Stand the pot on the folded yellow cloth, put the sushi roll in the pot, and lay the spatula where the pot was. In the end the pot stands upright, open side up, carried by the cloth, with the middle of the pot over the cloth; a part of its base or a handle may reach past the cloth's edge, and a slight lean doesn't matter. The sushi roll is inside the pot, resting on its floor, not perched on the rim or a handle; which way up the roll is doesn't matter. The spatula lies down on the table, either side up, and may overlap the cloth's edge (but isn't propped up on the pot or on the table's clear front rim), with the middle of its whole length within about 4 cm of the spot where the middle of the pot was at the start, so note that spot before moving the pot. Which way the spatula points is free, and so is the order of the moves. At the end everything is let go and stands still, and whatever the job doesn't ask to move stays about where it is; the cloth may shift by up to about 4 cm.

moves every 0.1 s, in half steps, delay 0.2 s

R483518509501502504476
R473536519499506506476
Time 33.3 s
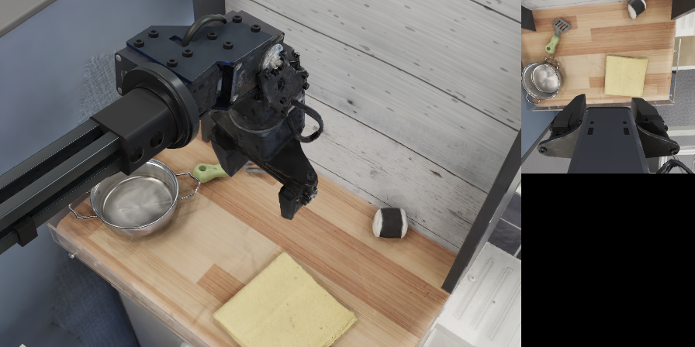C554 R505611323502599513427493568056

R460548525499504508487
R456552528500504510500
R454556526500504512500
R475536517499502506500
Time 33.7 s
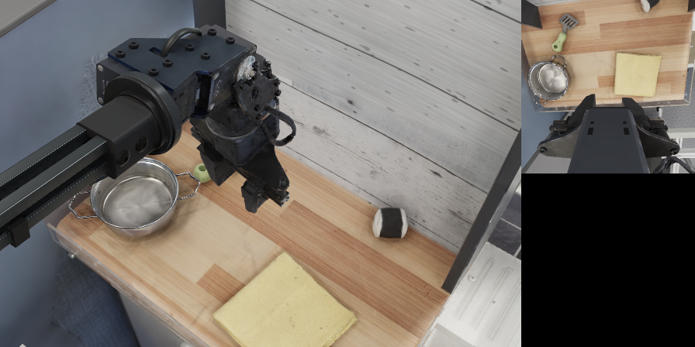C554 R497618327498599514429489569033

R475536517497504507500
R465546522499508508500
R456558524498506511500
R472538515497504507500
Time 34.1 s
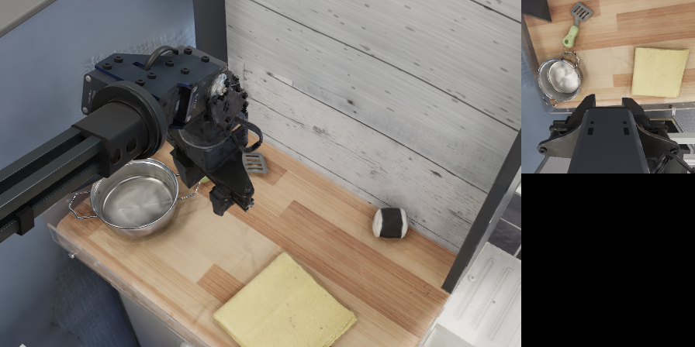C554 R490626331493599515431484571033

R473538517497504507500
R468544524501506508500
R467548520499504508500
R474540515497504507500
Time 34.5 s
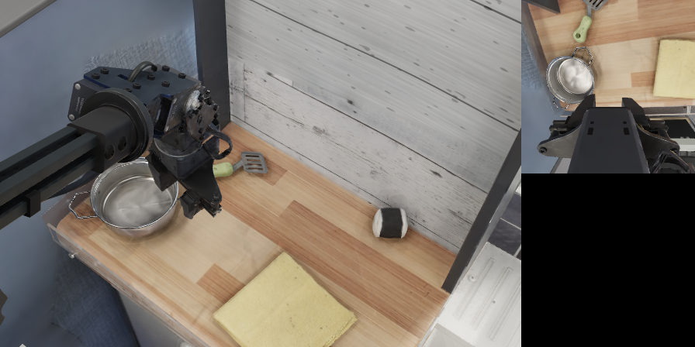C554 R483633335488598517433480572033

R487524508
R493524507
R494526509498504502500
R491528506
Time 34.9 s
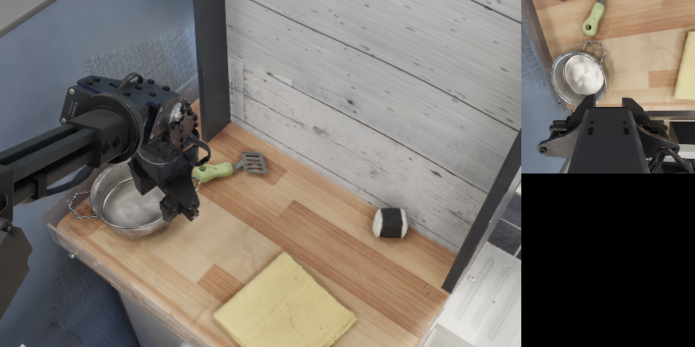C554 R479638337485598517434478572033

R493526505
R495522505498504502500
R497520505
R497520505
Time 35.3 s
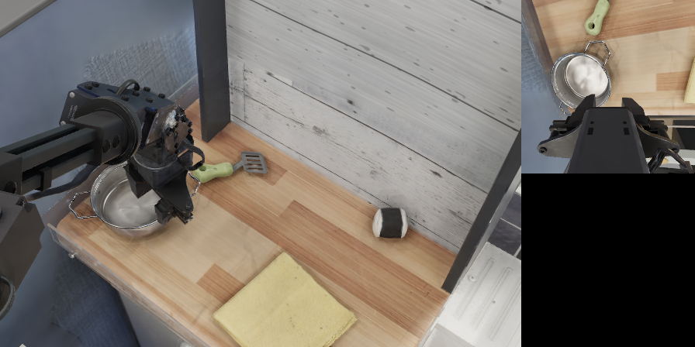C554 R476642339484597517435477572033

R497520505498504502500
R496516503
R502512502
R502508502
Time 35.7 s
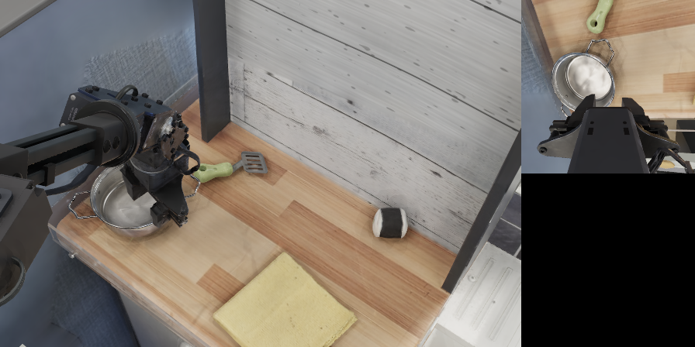C554 R475644339483597517436476573033

R502508502
R504506501
R504506501
R502504500
R502502502
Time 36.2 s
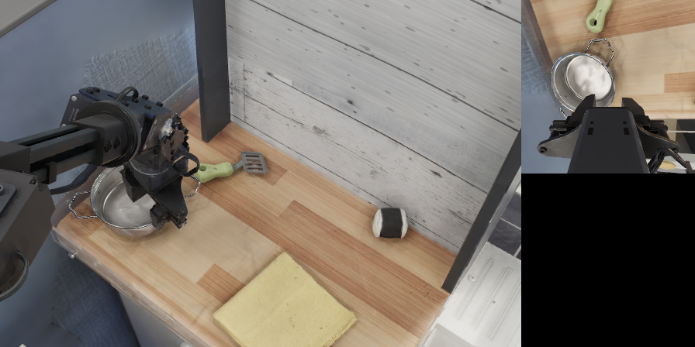C554 R475644339483597516436477573033

hold
hold
hold
hold
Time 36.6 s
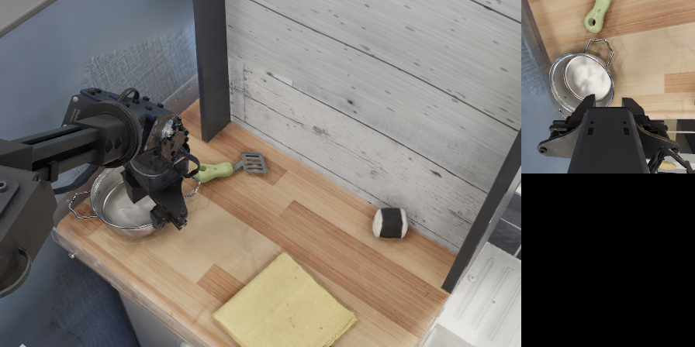C554 R475645339483597516436477573033

R502516502
R502528502502498500500
R502532500
R501522496
R499518496
R500516498
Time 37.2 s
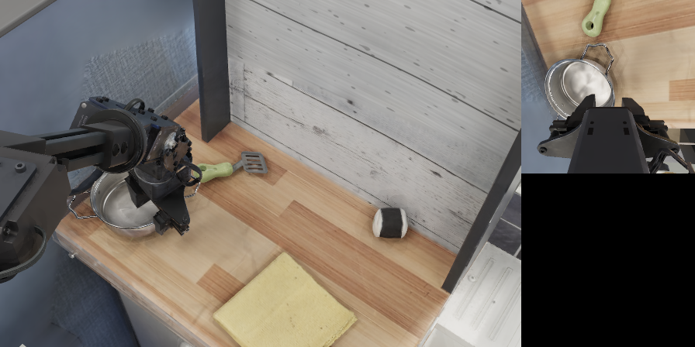C554 R475649340483597517437476574033

R500518498
R500518498
R499512496
R499510496
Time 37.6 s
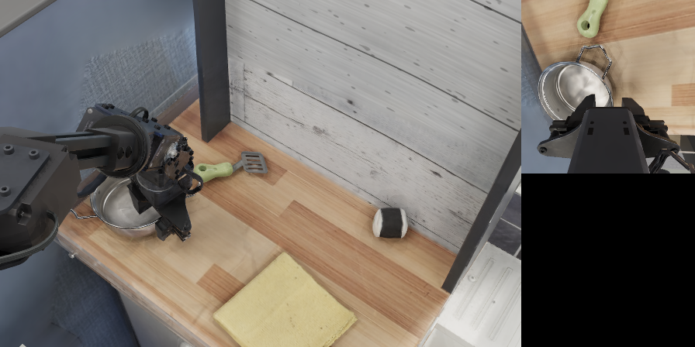C554 R475652341483597518437476574033

R500510498
R500508498500498498467
R500504498500498498467
R500502498500498500482
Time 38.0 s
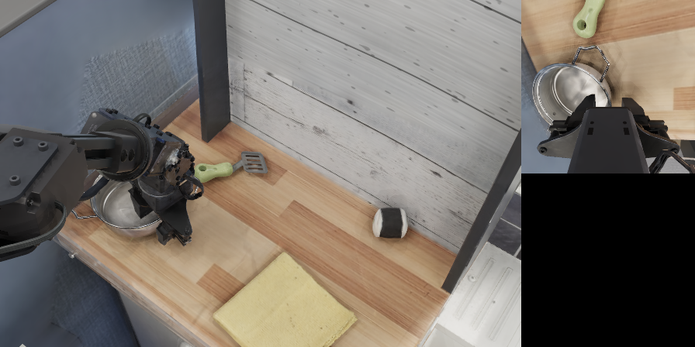C554 R475654341483597518437476574019

R499502496500496500495
R500500498500496498495
R499500496498498500495
hold
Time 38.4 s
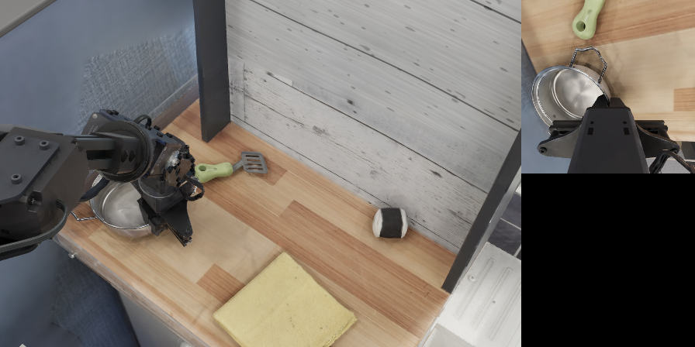C554 R476655341483597518437475574006

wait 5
R506478497
R511456492
R529458479500494500495
R552458475506492497495
R558464472504496497495
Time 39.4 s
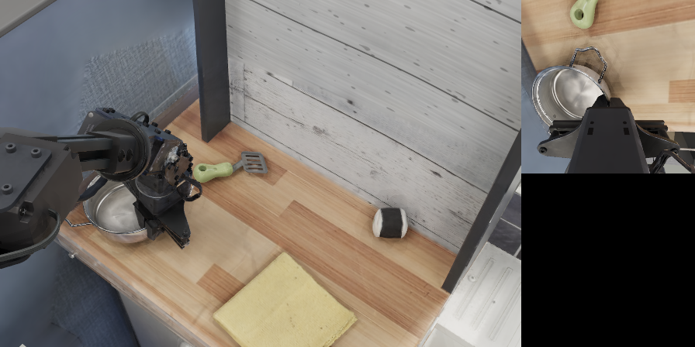C554 R476651338481597514433477571006

R558474470504496499495
R563482465504494499495
R562484463504496499495
R562484463504496499495
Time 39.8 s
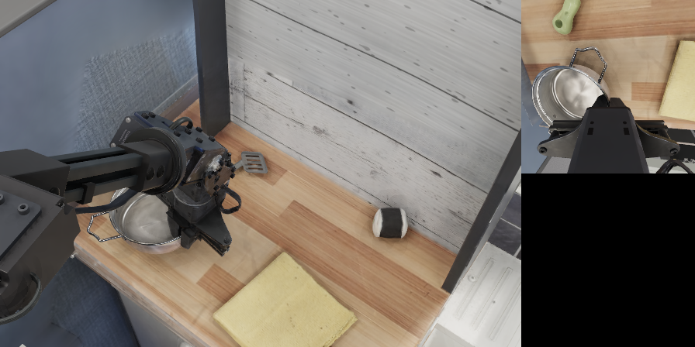C554 R486647332481597513428477566006

R564486462502496500495
R562488463502496498495
R562488461502496498495
R566488462502494498495
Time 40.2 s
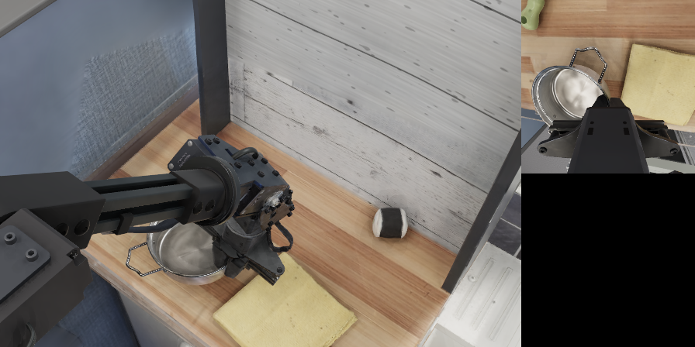C554 R498646322479597512423476560006

R564490462502496498495
R561498465502496500495
R553504468502496500495
R546508472500498500495
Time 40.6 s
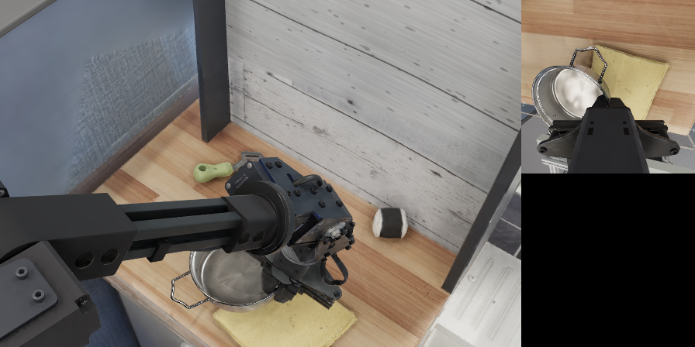C554 R510644315480597513419476553006

R529504481
R522510488500500498495
R517516493
R515518493500498500495
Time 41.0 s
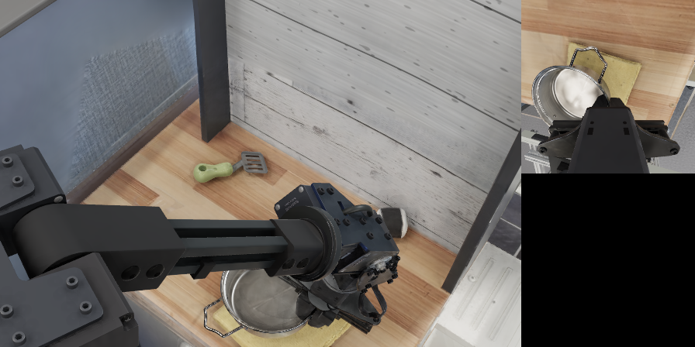C554 R516646311479597512417475551006

R517514495
R516510497
R514510500
R511510502
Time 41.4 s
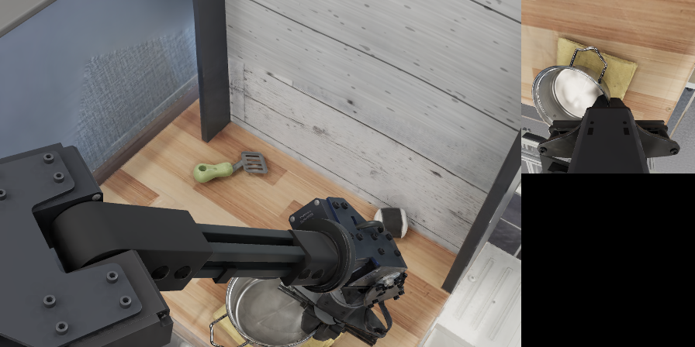C554 R517650310477597511417475549006

R508512501
R508508501
R506502501
R506500501
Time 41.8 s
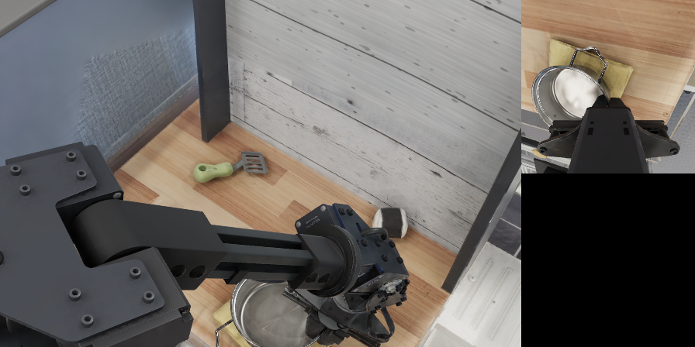C554 R518652310478597511416476549006

R506500501
R506500501
R508498501
R506500501
hold
R504500501
hold
R502500500500500498518
R500500500500500498518
R498500498498500502513
hold
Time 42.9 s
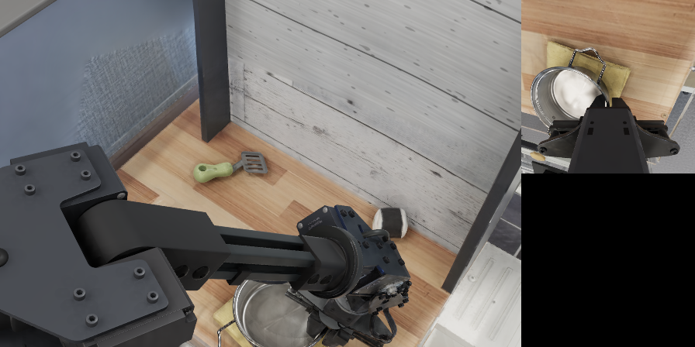C554 R519652310479597511416476549015

hold
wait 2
R500472502502500498500
R501446504501498496500
R518432531507498484534
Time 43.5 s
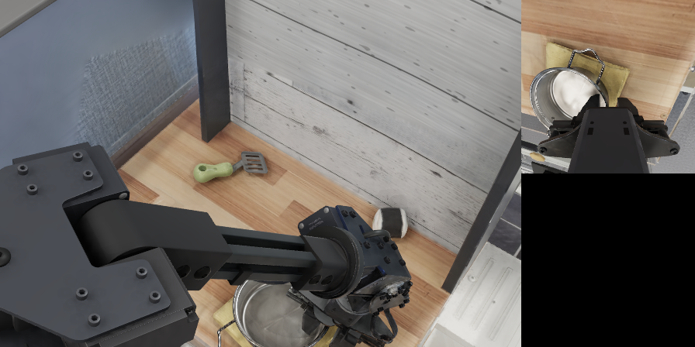C554 R518652310478597511416475549023

R537424560516496473534
R536454569516496475520
R532486567513496479500
R534502565509496482500
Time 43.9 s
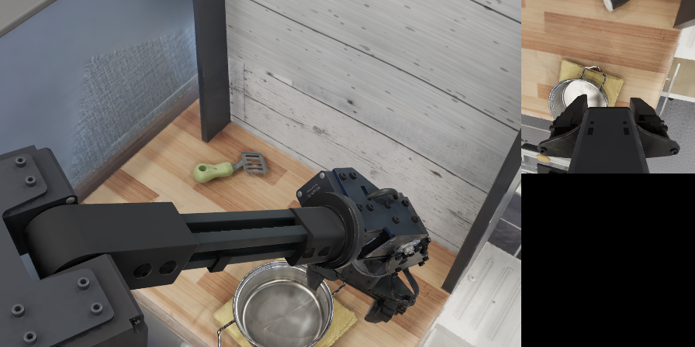C554 R524641316489598517414482548054

R520506543504496489500
R518514544506498491500
R527514552510500488500
R525514552508498486500
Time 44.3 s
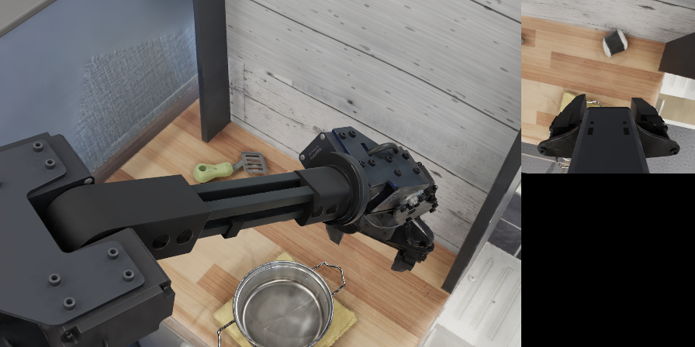C554 R531638327501597524412490545055

R518514544506500491500
R506508525
R505510519502500498500
R508514523504500497500
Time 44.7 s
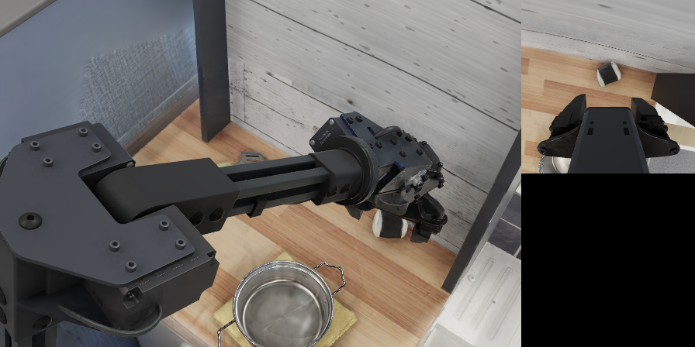C554 R536640335509595529411495545055

R506514521
R503514518502498498500
R505510517
R501510518
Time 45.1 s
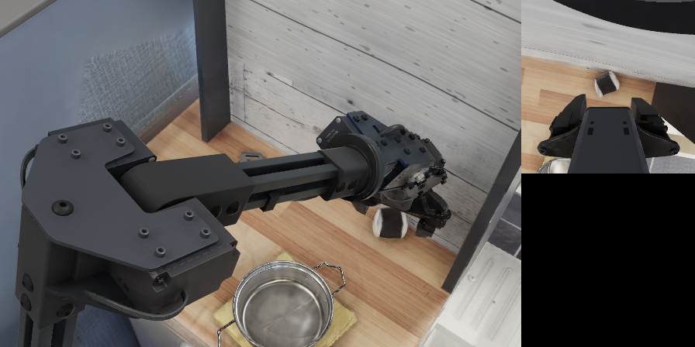C554 R539642339511595530411496545055

R501508516502500498500
R503508516
R500506512
R497504509
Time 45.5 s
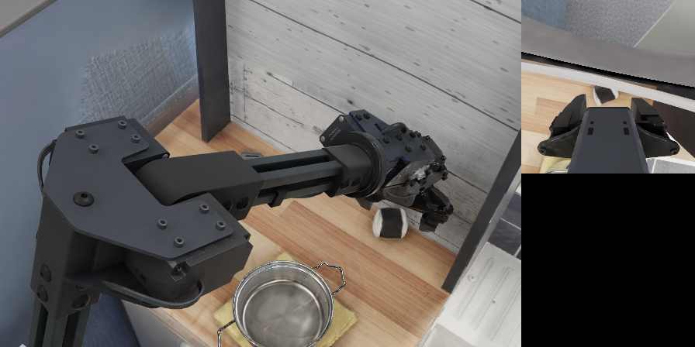C554 R540643341513594531411497545055

R497502505
R497502505
R495500507
R497500505
R499500504
hold
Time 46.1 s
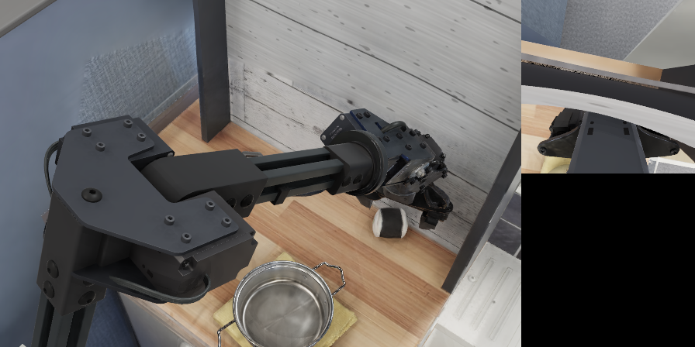C554 R540644342512594531411497545055

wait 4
R496520499
R494532499500500502500
R491536497
R491530495
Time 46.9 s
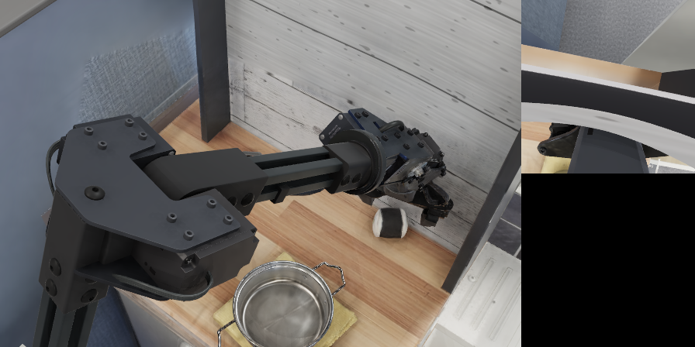C554 R541645343514593533411498546055

R493524495
R496520499
R496522499499498504500
R495520497
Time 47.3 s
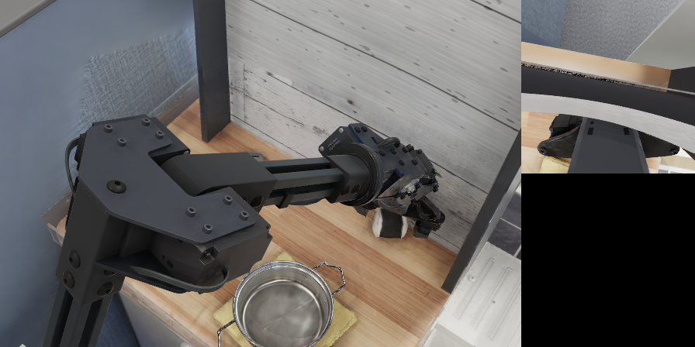C554 R540650343513594533411497546055

R497516496
R498512498
R499514496
R497510496498498500495
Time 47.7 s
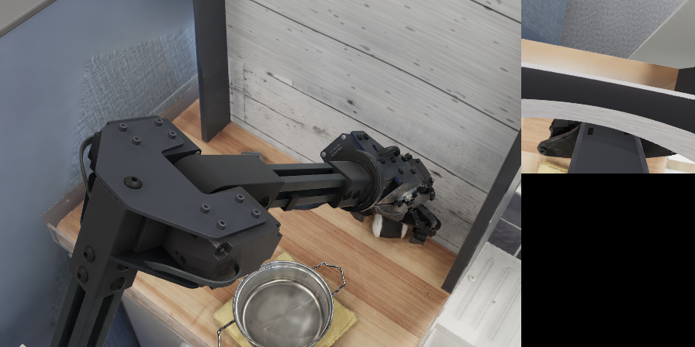C554 R540653343512594533411496546055

R498506498498498500495
R497504496498498500492
R498502498500500500492
R498504498500500500492
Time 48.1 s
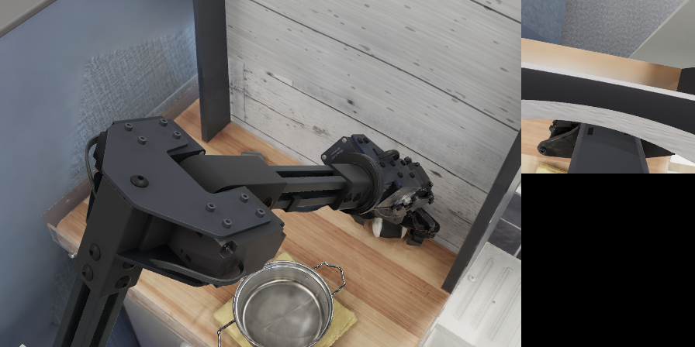C554 R540654343512594532411495546049

R497502496498498500492
R498502498498498500492
R498502498500500502492
R500500500500500500492
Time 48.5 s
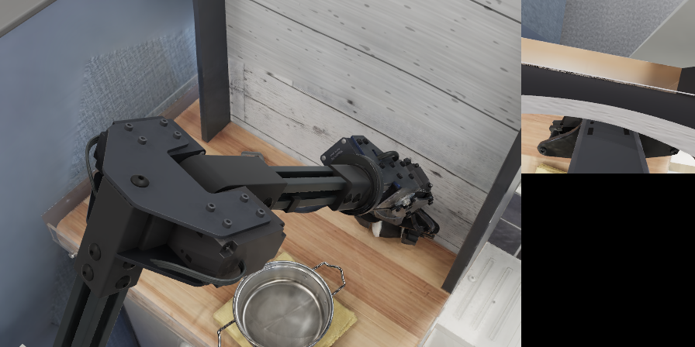C554 R540654343512594532411496546039

R498500500500498500492
R500500498500500500492
R500500500500500500492
R500500500500500500492
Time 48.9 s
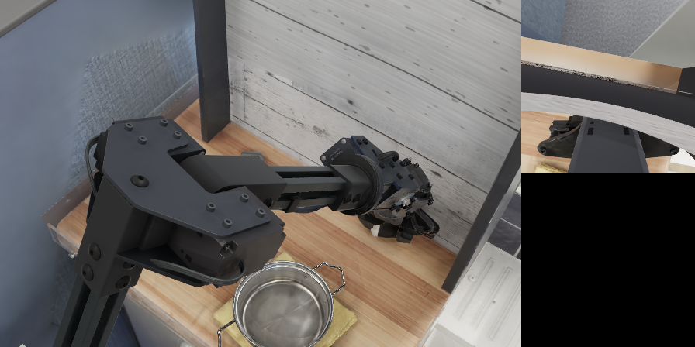C554 R540655342512594532411496545028

R500500500500500500495
R500500500500500500495
R500500500500500500506
hold
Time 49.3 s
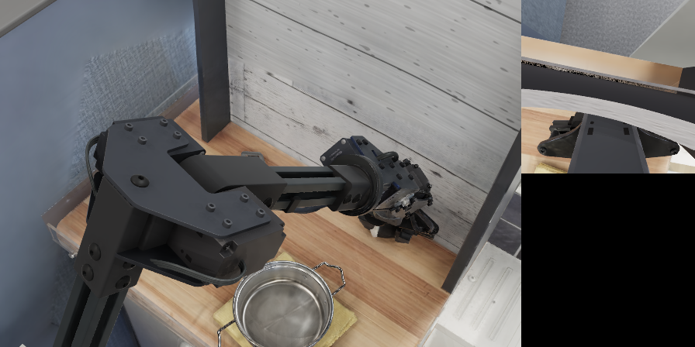C554 R539655342512594532411496545027

hold
hold
R491494497
R483488493
R483466493498506500500
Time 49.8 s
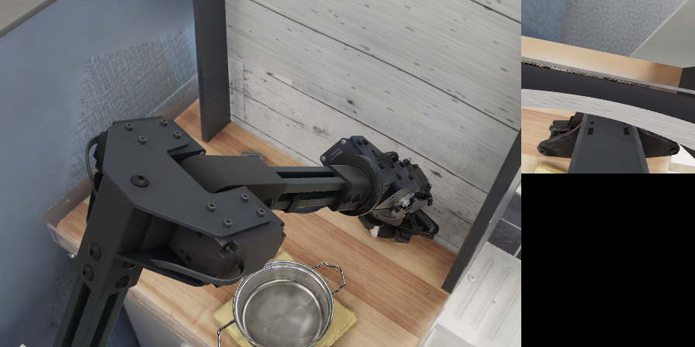C554 R539655342512594532411496545027

R483446493494508503500
R481422485492514503500
R475410476492522503500
R463432464492520501500
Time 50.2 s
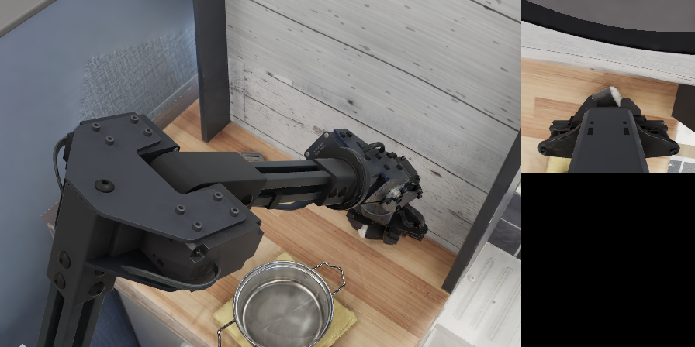C554 R535648339510596526415495552027

R456458457494516501500
R449474450493516505500
R468480471496510503500
R468486471496510501500
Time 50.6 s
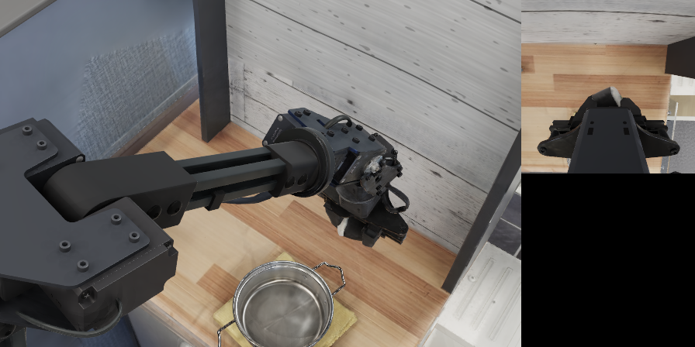C554 R526640329509598518423495564027

R456492455493518505500
R448492448493518505500
R470490471496510501500
R473508474496510503500
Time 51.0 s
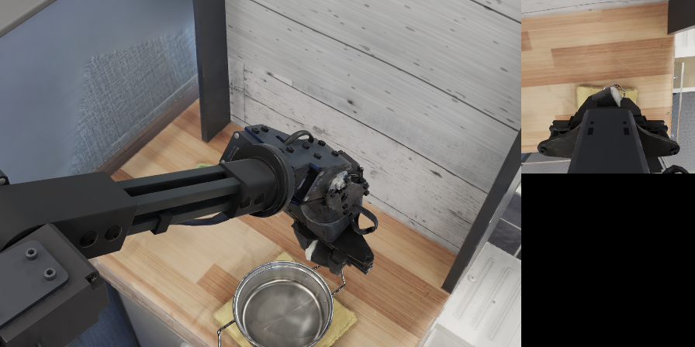C554 R518639321507599513431496572027

R466526467495514505500
R465528465495514505500
R483512483498508500500
R493514493500506500500
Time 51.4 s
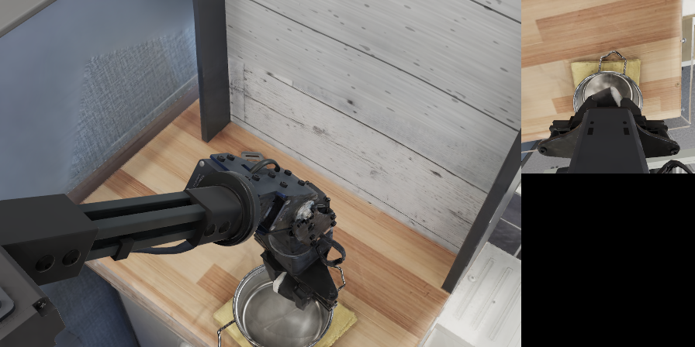C554 R511643315504600508436496577027

R498520498500508500500
R495526497498508502500
R497524496
R497520496498504502500
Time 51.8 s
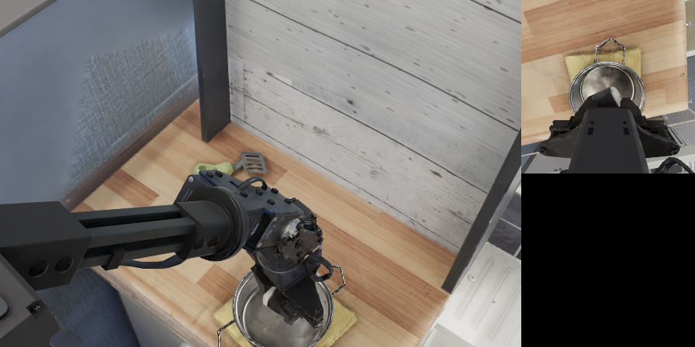C554 R510646313504600508440496580027

R500512498
R500512500
R500514500
R500516500
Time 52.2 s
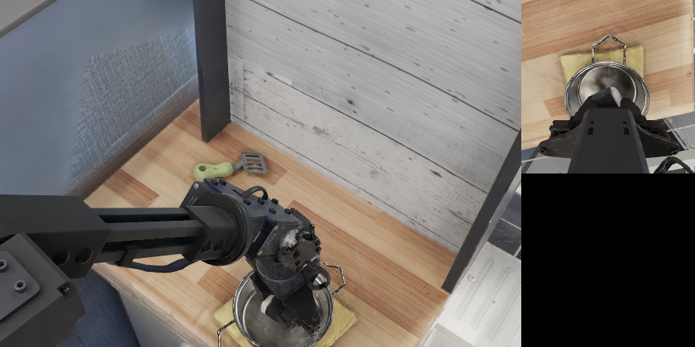C554 R510649312504600507441496581027

R500514500
R500508500
R498504498
hold
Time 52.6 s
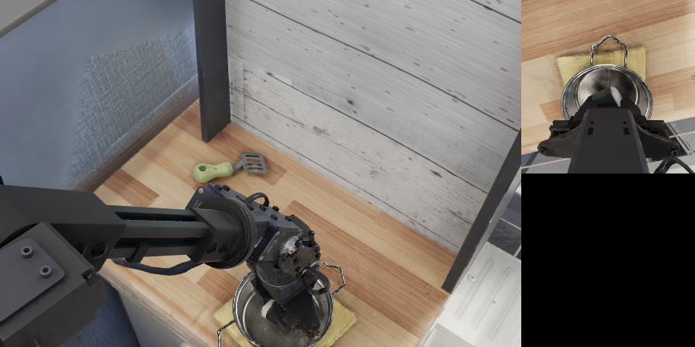C554 R510652312503600507441497581027

hold
hold
hold
hold
hold
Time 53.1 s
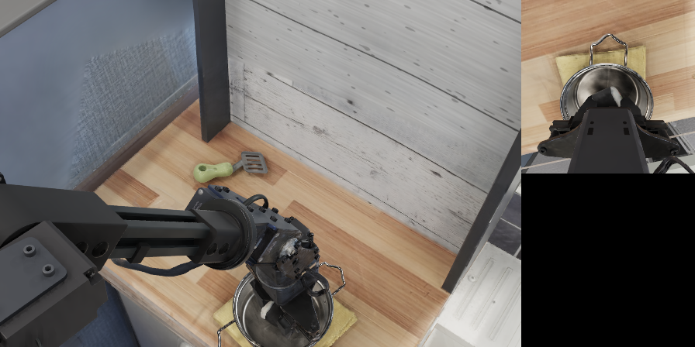C554 R510652312504600507441497581027

R500500502500500500518
R500500500500500500518
R500500500500500500510
hold
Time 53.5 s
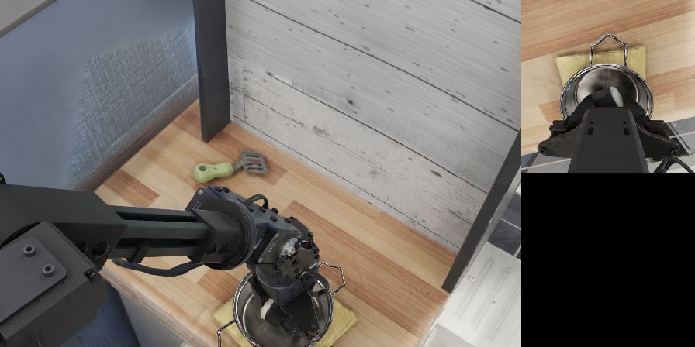C554 R510652312504600507442497581043

hold
hold
R500472502500502500500
R501444504500504500500
R490428536500514502500
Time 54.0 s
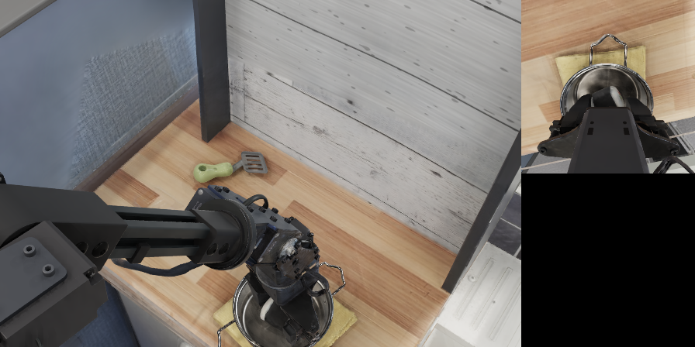C554 R509652311502600505443497582044

R482418570502524500500
R475450579500516500500
R477480575500510502500
R476494569499512504500
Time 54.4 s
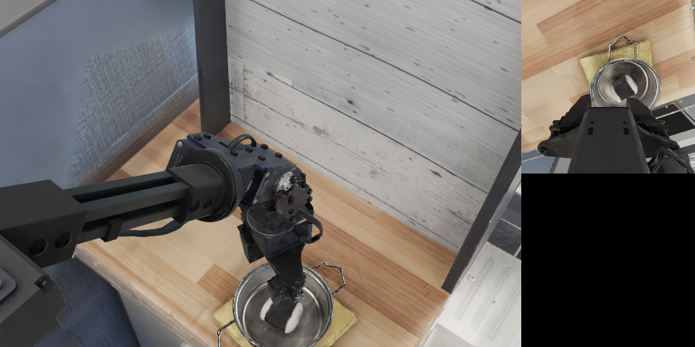C554 R505639322501600506456496590044

R482502548496508503500
R482504548498506502500
R478506559499512504500
R473508568497514505500
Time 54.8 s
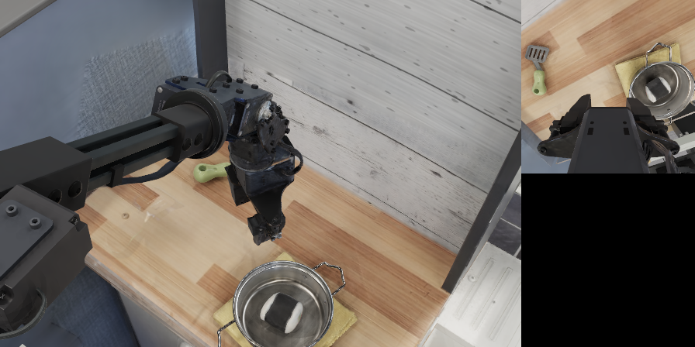C554 R502638333501600505464495593044

R478506549497508505500
R480508546499508504500
R479510554499514504500
R477510555497510505500
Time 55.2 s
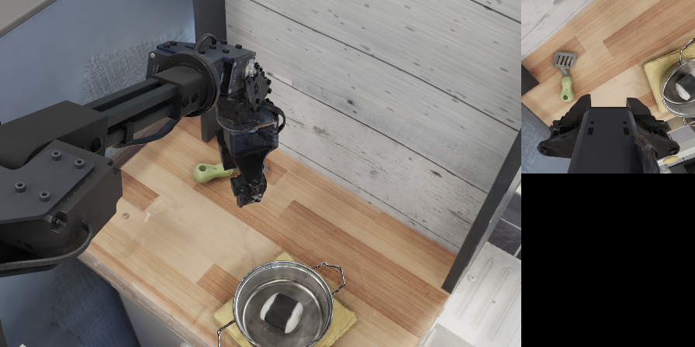C554 R498639343500600505471495596044

R479510544497508505500
R488506526498506502500
R491512518
R492516514498502502500
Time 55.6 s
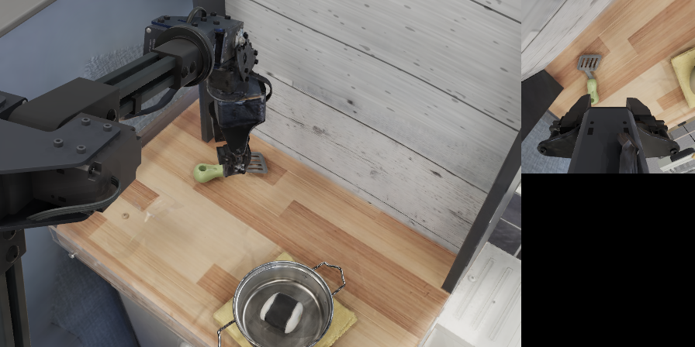C554 R495641353498600504479495598044

R492516514498504502500
R494514513
R496510513500502502500
R494512511
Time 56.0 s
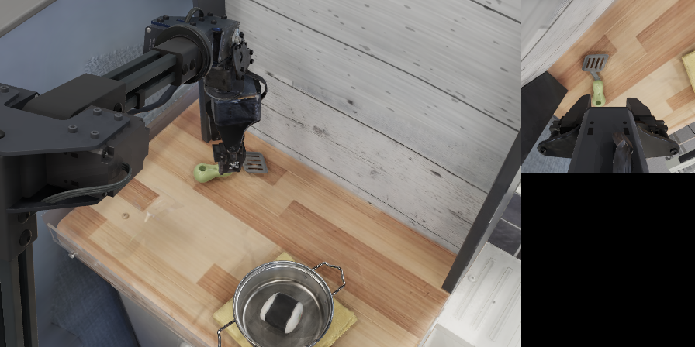C554 R494644355497600503481497598044

R494510511
R494510511500502502500
R496506511
R499502506
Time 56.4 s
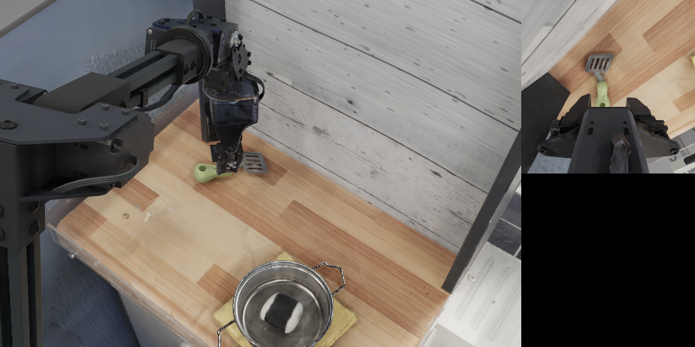C554 R493646356496600502482497598044

hold
R497498505
hold
hold
hold
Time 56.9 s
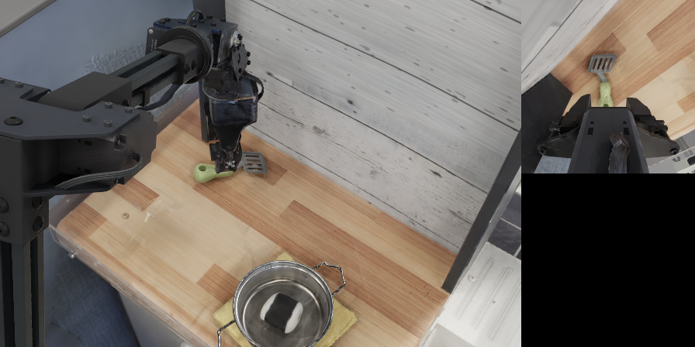C554 R493646357496600502483497598044

hold
R500516498
R499530494
R499532492
R499526492
R497522494496498501500
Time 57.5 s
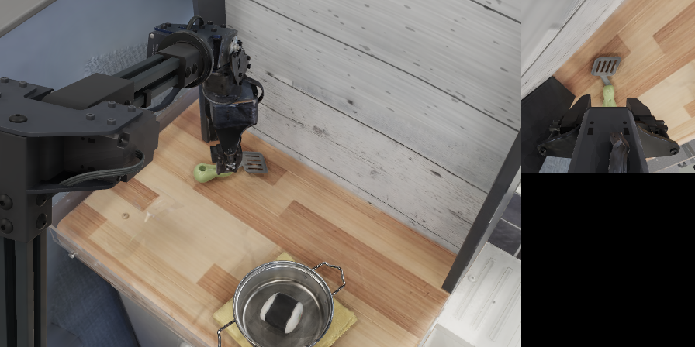C554 R493649358496600504483495598044

R499518496
R497518496
R497518496
R499514496
